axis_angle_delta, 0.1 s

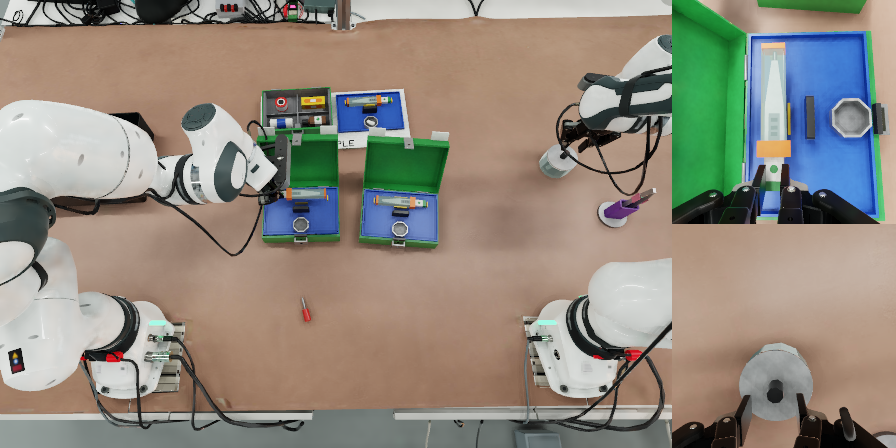R 457 -595 103, 0 0 -100, -18 -98 0, 42. L 337 183 88, 1 -28 -96, -100 -1 -1, 16. Camera -99 25 1034, 35 1 -94, 0 -100 -1

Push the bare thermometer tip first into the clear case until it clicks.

right gripper: 4.2
left position: 0.0 0.1 -0.3; rotation: 0.08 0.93 -0.36 0.1; gripper: 0.0
